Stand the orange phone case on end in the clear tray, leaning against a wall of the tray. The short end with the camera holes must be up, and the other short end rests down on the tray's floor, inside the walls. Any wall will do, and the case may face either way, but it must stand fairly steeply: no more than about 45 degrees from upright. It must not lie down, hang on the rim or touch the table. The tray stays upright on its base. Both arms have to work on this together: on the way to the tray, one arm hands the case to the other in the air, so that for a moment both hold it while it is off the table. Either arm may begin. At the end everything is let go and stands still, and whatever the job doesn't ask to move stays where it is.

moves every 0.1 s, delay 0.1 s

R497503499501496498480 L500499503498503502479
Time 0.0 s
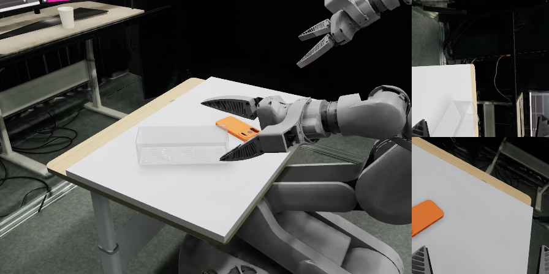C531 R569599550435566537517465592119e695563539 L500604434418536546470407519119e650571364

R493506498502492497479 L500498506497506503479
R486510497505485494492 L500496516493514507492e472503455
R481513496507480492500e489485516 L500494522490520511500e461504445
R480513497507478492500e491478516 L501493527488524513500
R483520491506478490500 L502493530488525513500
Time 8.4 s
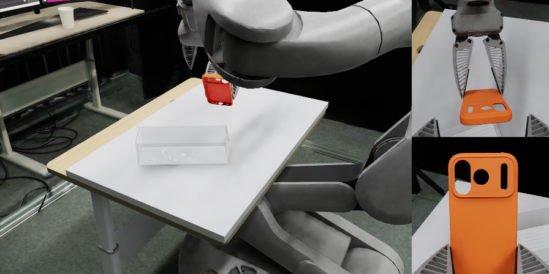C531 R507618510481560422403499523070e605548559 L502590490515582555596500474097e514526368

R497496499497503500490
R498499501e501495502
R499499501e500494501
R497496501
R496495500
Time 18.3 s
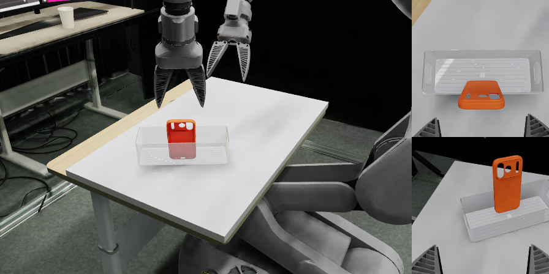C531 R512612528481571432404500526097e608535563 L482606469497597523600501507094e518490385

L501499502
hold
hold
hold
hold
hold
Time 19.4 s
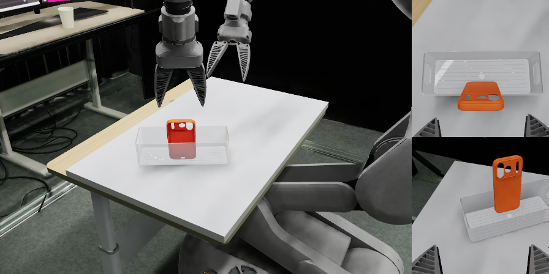C531 R512612528481571432404500526097e608535563 L482606469497597523600501507094e518490385

hold
hold
hold
hold
hold
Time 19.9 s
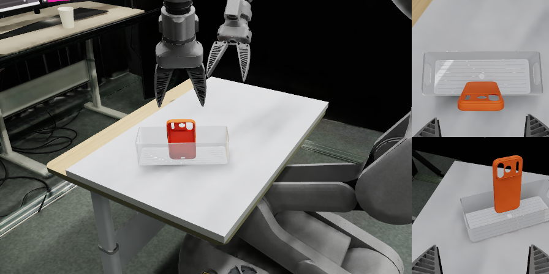C531 R512612528481571432404500526097e608535563 L482606469497597523600501507094e518490385

done
